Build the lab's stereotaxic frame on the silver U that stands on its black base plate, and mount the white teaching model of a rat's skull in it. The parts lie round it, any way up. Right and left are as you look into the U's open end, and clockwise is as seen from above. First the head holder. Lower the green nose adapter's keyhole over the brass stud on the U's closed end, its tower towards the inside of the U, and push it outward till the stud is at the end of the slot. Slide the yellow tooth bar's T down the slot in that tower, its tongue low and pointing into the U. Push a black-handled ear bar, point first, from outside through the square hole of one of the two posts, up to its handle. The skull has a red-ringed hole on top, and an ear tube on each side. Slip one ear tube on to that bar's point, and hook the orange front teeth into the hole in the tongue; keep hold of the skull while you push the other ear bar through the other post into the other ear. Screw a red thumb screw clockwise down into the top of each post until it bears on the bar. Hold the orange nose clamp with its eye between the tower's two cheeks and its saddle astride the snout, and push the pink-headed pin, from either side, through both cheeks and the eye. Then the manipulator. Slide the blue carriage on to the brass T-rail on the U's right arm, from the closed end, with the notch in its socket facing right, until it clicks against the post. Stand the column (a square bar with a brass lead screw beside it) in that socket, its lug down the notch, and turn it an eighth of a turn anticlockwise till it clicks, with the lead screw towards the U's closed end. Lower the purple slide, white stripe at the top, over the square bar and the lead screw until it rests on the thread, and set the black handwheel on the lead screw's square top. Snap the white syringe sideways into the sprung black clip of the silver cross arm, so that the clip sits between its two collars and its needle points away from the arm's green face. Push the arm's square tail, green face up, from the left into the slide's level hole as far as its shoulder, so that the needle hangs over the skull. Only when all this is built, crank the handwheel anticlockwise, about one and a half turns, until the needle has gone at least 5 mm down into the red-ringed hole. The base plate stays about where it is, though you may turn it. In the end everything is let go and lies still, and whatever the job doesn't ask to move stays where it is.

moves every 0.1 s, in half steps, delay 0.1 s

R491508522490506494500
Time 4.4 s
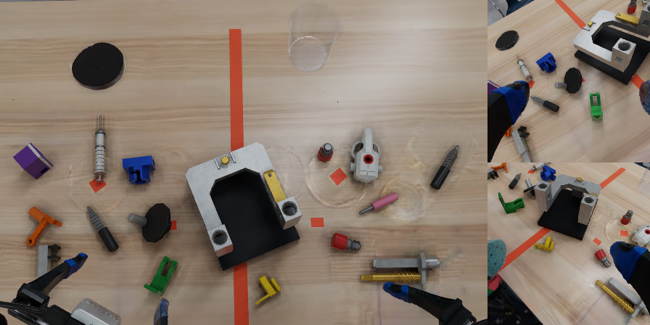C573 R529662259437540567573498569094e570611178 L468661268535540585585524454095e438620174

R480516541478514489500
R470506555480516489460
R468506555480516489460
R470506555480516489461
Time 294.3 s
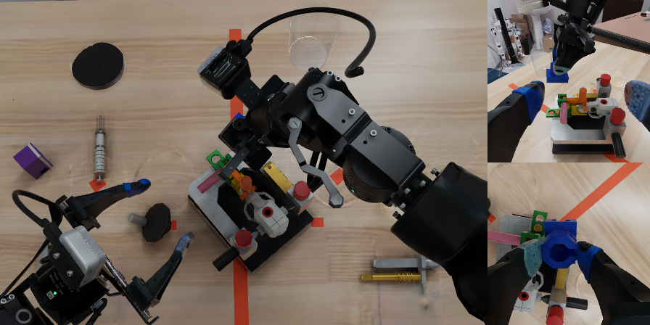C573 R499672317468591526567502575030e554619263 L481651284575499566566503425069e412616220

R510548502487518485490 L487540475472496493500
R506540500489514487490e462514498 L489532479478498493500
R504526498492508492490e474514497 L493520488486498495500
R496520494496504500490 L495516488488498497500
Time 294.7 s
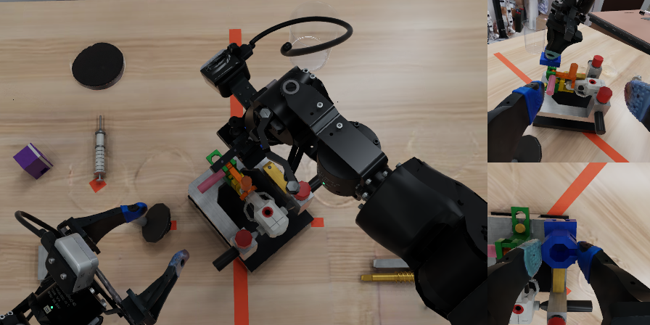C573 R502680318481596522575500566030e547621264 L479658281574506567567486427069e412616219

R498518496498502500490 L495516486488498495500
R496518494 L495516484488500495500e501504486
R494514496498500498490 L495514488488500497500
R494514496 L494512492490498498500
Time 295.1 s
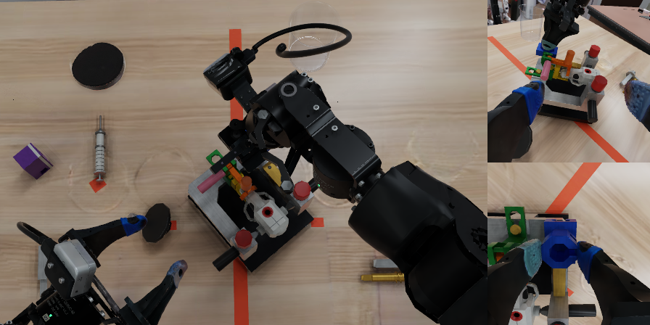C573 R502683318482596521577500564030e545622263 L479661278574511567567478429069e412616218

R494514496 L496512490492498496500
R496514496498500500490 L496512490490498496500
R496512494 L496508494494498498500
R492506494 L498502496
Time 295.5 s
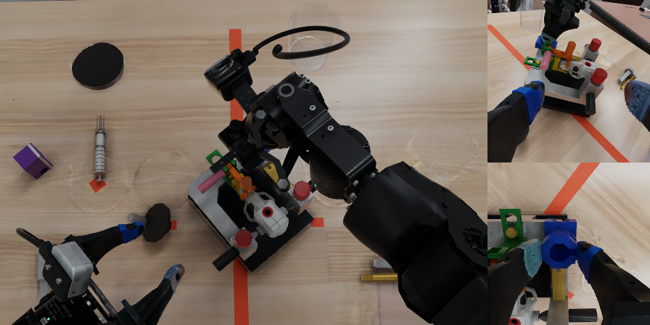C573 R503685318483596521578500563030e544622263 L478663277573513567568473431069e412616217

R492504494
R492504494
R494504494
R494504494
R496502496
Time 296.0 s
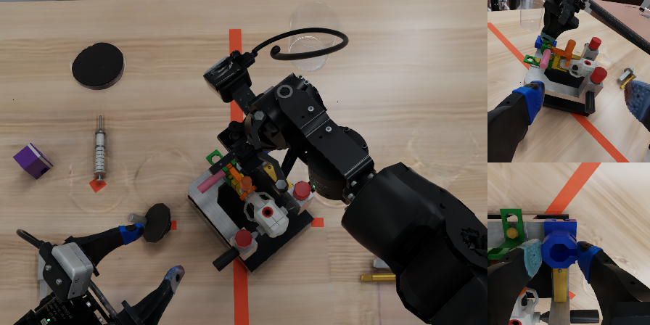C573 R502686318483596521578500563030e543622263 L478664277573513567568473432069e412616217

hold
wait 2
R502504498
R506508498
R506510498
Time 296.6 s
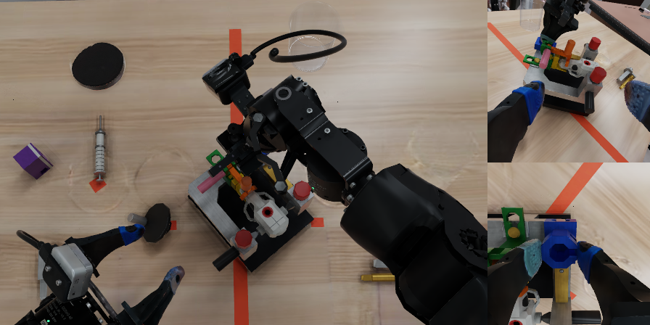C573 R502686317483596520577501563030e543623263 L478664276573513567568473432069e412616217

R508510498
R508508498
R508504500
R508502502
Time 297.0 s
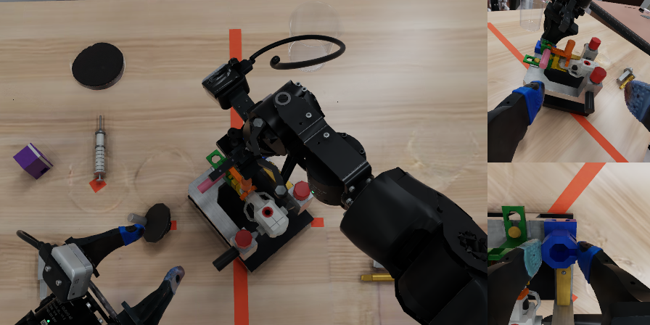C573 R502688316482596520577501564030e543623263 L478664276573513567568473432069e412616217

R506500502
R506500502
R508500502
R506500502
R506500502
R504500502
R504500502
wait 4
R504500498
R506500498
R506500496498502500490
R504500494
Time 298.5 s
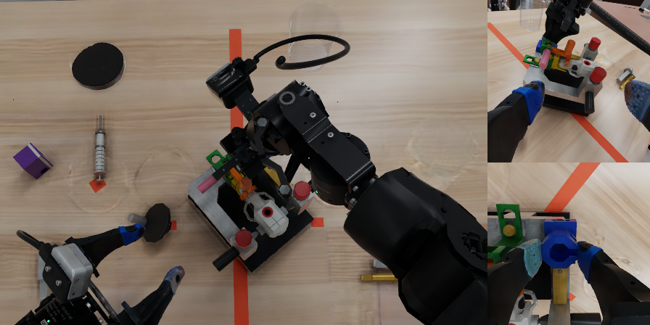C573 R503688317483596520577501563030e544623263 L478664276573513567568473432069e412616217

R502502492
R500502492
R502502492
R502504490
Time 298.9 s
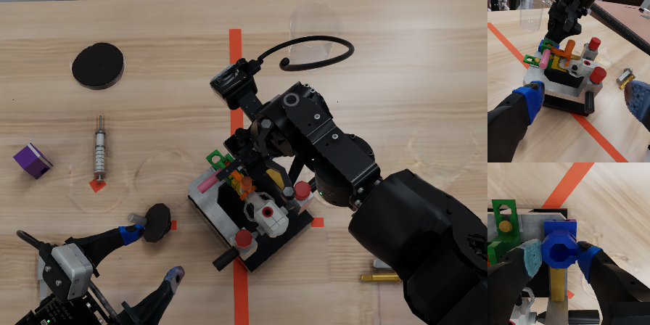C573 R504688316483596521578500563030e545623262 L478664276573513567568473432069e412616217

R504504490
R505504488496500498490
R500500500500500500490
hold
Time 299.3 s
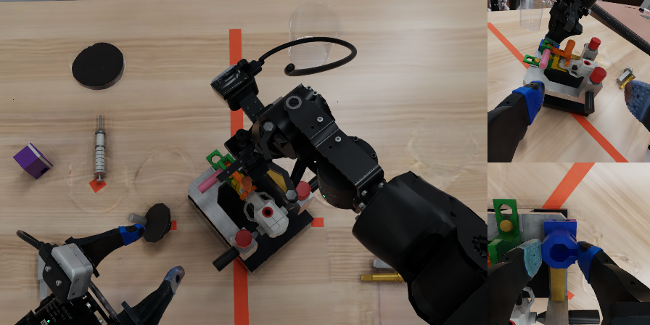C573 R504688316482596522578500563030e546624262 L478664276573513567568473432069e412616217

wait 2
R494502494
R490502492498498500490
R492504490
R492504490496500500490
R493504488
R495506488
R495506486494498500490
R493506486494498500490
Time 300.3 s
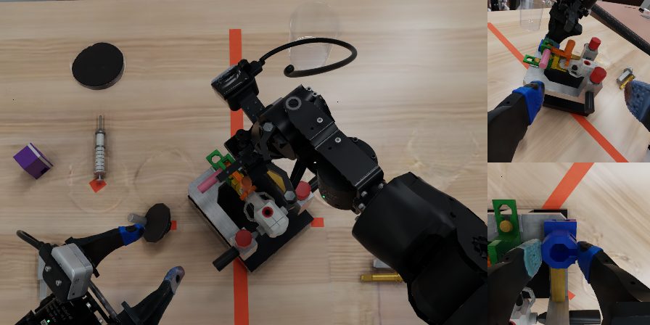C573 R504688316482596522578500562030e546624262 L478664276573513567568473432069e412616217

R493506486494498500490
R493506484492498500490
R497506484494498498490
R501504484494498498490
R505506484494498498490
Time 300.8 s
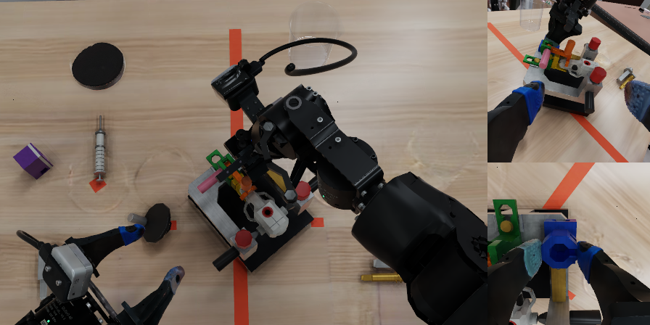C573 R504688316482596521578501562030e546624262 L478664276573513567568473432069e412616217

R507506486496500496490
R506504492
R506504492
R504504494
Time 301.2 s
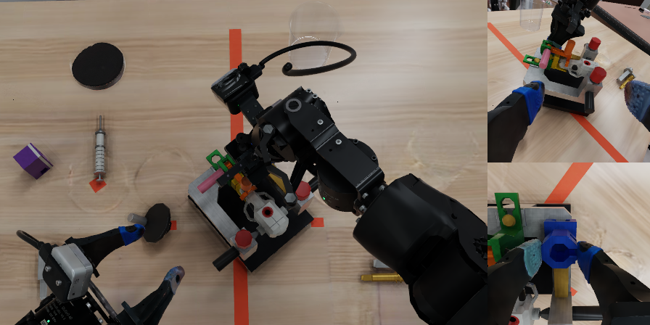C573 R505688314483596520578501562030e547624262 L478664276573513567568473432069e412616217

R504504494
R504504494
R504504494
R504504494
R502504496
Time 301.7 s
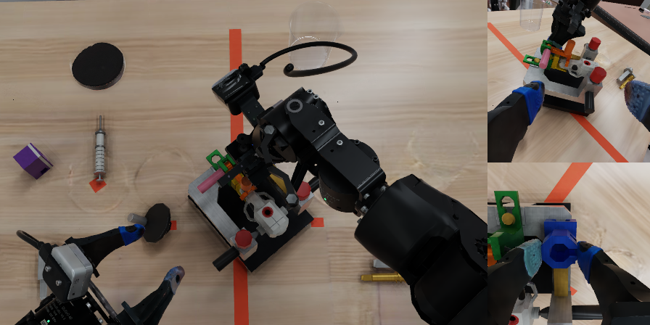C573 R505688314483597520578501563030e547624261 L478664276573513567568473432069e412616217

R500504496
R500502498
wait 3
R504504492
R509504488498500498490
R515504487
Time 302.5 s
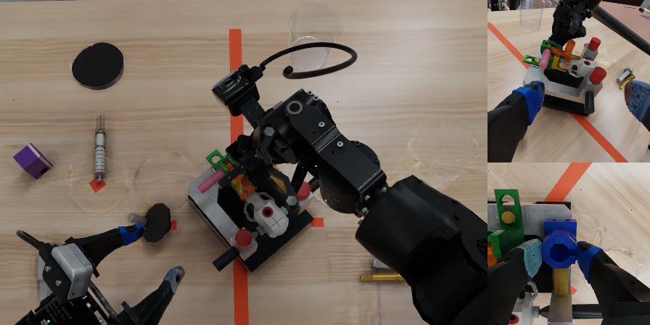C573 R505688314483597520578501563030e548624261 L478664276573513567568473432069e412616217

R517506485496500498490
R517506483
R519506481
R519506481
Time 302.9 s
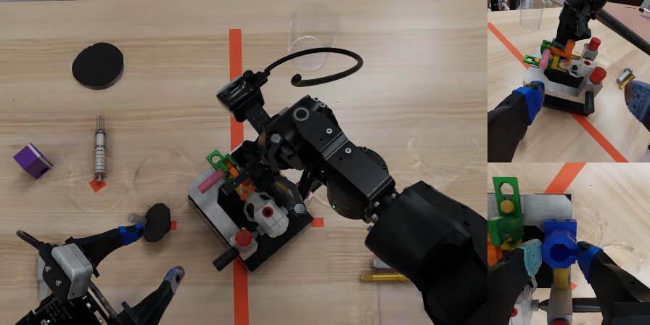C573 R507688312483597520577501563030e550625260 L478664276573513567568473432069e412616217

R519506481
R519506481
R521504479
R521504479494502498490
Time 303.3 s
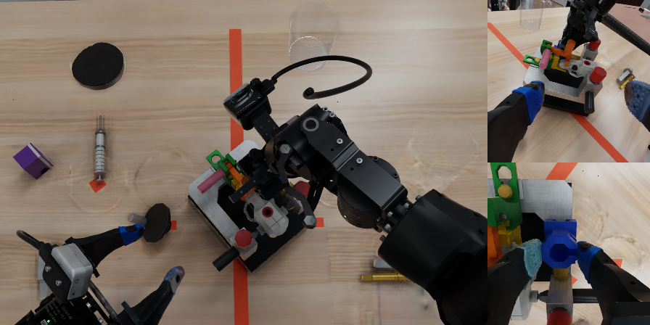C573 R509688309483597520577501563030e554626258 L478664276573513567568473432069e412616217

R519506481496502498490
R515506487
R515506487
R517506485
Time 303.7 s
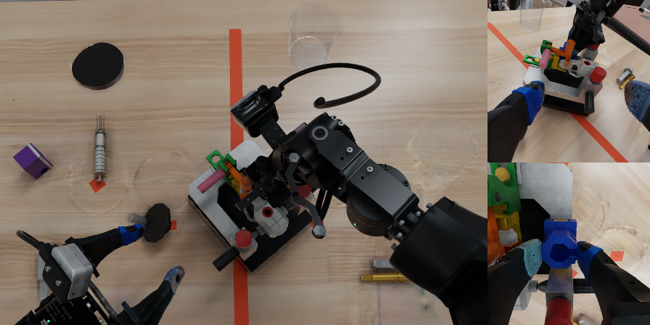C573 R511688307483597519578501563030e556626257 L478664276573513567568473432069e412616217

R515504485
R515504487
R515504485
R513504489
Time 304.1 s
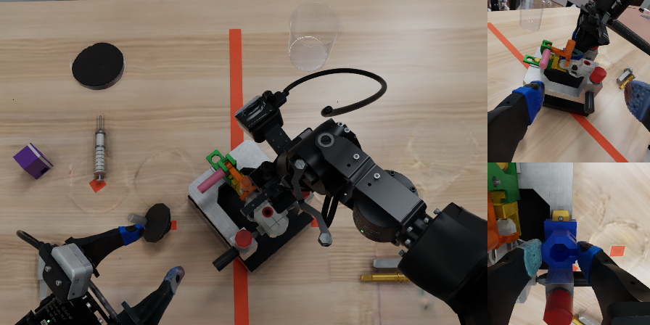C573 R512688305483597519578501563030e558626256 L478664276573513567568473432069e412616217

R510506490494502496490
R510506490494502496490
R510506490494502496490
R510504490494502496490
R510504490494500496490
R510504490494500496490
R510504490494502496490
R502500498498500500514
R492496504502498502507
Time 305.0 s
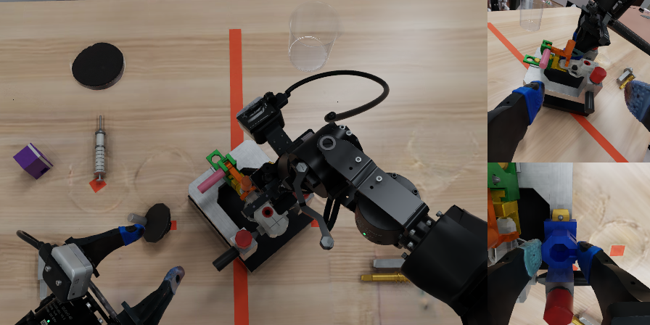C573 R512688305483596520578501563030e559626255 L478664276573513567568473432069e412616217

R492496504502498502505
R488490507504498504500
R492474506
R494458506504500504500
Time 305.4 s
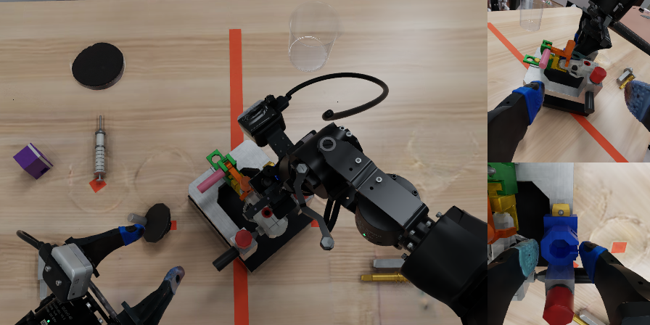C573 R513688304484597518578501563037e559626255 L478664276573513567568473432069e412616217

R496448508504502504500
R496444510506500504500
R496444510506500504500
R498444510506500504500
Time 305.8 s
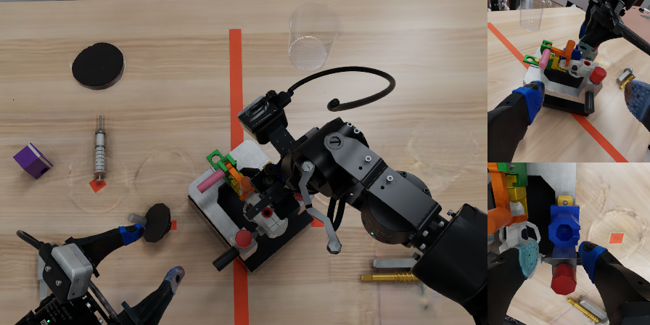C573 R513682302484597517578501563037e561625256 L478664276573513567568473432069e412616217

R495462512506500504500
R495478514506500504500
R496488510
R496488510
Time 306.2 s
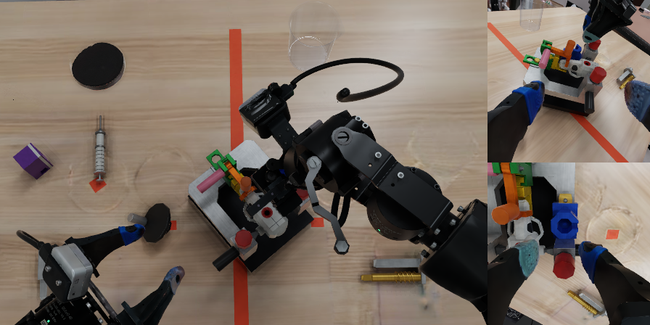C573 R513677302484597518577501563037e563623256 L478664276573513567568473432069e412616217

R495488512
R495488512
R496490510
R498494504
R498496502
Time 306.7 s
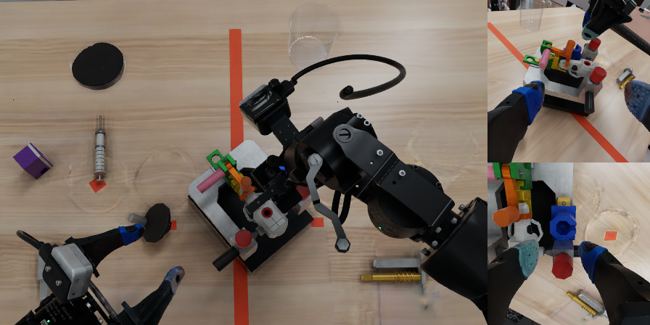C573 R513676303483597519578501563037e563623256 L478664276573513567568473432069e412616217

hold
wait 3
R519478487498488494500
R535456472496474490500
R546468464497468488512
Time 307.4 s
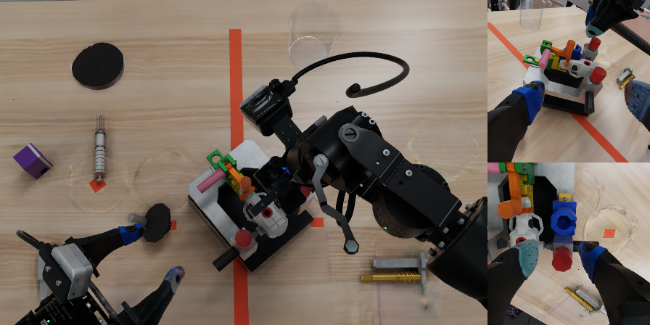C573 R515673302484597517574501567037e565621256 L478664276573513567568473432069e412616217

R546492460497464488512
R550516456495464486507e539476484
R552528452493464484500e537480482
R552534454495464484500
